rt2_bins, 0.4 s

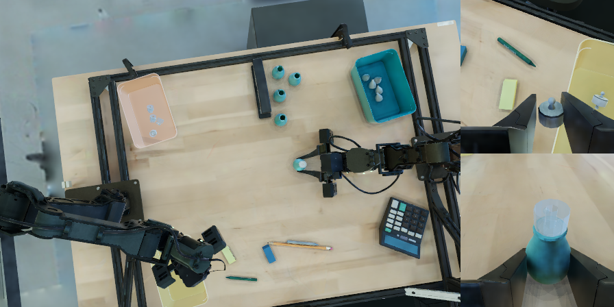R 33 -75 26, 9 88 -47, 99 -10 1, 29. L -186 241 109, -57 -29 -77, -43 90 -2, 19. Camera 34 131 1009, 6 -1 -100, -15 -99 0

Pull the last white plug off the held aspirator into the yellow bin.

0 128 128 128 128 128 128 205 102 163 126 137 106 91 239
